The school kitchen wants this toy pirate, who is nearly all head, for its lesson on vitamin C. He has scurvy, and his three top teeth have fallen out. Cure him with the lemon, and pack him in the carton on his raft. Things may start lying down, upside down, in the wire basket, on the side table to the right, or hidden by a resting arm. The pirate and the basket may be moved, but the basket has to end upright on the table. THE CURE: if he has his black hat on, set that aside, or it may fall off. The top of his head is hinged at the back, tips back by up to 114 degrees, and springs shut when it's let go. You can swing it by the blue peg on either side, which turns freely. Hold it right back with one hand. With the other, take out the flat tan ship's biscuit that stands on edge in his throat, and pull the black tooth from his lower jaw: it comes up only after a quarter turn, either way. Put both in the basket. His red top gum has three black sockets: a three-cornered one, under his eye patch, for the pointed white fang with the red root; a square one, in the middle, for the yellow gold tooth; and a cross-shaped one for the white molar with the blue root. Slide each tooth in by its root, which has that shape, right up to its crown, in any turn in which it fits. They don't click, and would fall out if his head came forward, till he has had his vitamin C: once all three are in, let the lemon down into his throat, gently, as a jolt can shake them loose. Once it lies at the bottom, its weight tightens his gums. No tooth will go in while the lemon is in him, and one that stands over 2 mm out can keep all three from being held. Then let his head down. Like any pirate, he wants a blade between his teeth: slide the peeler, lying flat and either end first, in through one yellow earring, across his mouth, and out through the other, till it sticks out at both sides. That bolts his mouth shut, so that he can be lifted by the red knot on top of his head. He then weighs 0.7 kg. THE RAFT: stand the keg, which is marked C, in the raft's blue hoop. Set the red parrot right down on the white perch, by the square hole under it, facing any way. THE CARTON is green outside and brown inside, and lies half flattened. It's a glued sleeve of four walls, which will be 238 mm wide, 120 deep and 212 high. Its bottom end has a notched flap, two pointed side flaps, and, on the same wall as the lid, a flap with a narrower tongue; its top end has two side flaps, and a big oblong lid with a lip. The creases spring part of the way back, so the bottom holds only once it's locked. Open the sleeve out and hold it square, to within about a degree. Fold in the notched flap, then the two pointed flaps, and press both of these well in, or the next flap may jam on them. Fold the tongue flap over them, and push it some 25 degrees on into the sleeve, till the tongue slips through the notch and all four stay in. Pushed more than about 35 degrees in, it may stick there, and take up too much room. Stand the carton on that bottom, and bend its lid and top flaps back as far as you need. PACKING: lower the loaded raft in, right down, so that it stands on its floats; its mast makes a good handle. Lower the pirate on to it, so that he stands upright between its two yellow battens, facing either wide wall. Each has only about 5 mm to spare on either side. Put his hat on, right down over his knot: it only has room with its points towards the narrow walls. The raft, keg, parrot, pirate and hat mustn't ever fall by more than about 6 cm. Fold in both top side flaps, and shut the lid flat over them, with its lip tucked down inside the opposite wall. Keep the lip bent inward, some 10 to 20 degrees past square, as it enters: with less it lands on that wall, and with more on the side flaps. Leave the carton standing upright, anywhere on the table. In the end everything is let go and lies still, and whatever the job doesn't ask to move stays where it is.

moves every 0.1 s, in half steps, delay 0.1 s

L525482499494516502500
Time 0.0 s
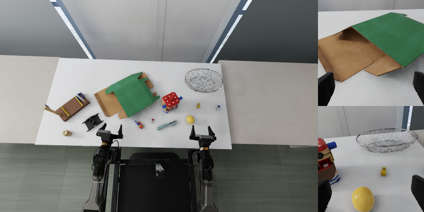C571 R573733298502525597600504497100 L430741301510540591599500489100

L551464497488530501500
L569448494485542505500
L575444492485544505500
L578448489483546505500
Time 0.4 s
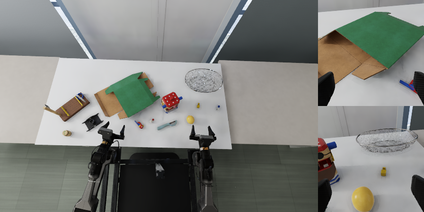C571 R573733298502525597600504497100 L439734301526546585596500470100

L582452488483546505500
L581454486483546507500
L583456484484544509500
L559470487487532506500
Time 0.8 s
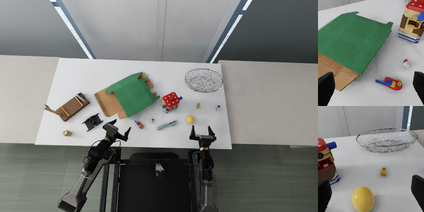C571 R573733298502525597600504497100 L452725299545554571584501447100

L556474484490528507500
L554478484490526507500
L556476484490526507500
L535484492493516506500
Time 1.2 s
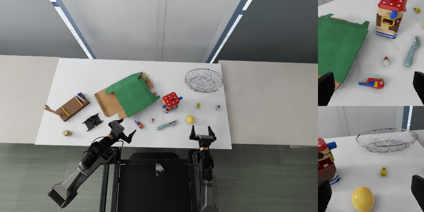C571 R573733298502525597600504497100 L462721296554560559574501432100

L528488490493514504500
L528490490493512504500
L530490487495514506500
L528490490495512504500
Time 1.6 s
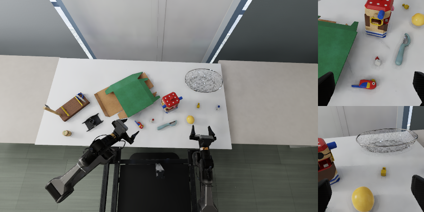C571 R573733298502525597600504497100 L466719294557562554568501427100

L521492492497510503500
L519492492497508503500
L521494492497510503500
L521494492495510504500
